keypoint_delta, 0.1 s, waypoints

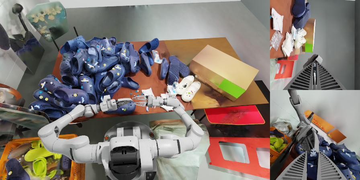R -15 1046 584, -100 0 5, 4 -63 78, 27. L -50 1041 584, 96 2 29, 0 -100 9, 5. Camera 1298, 0 84 55, 100 1 0

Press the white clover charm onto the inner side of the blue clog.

R495500500500502496501497503 L500500500500506500500496501
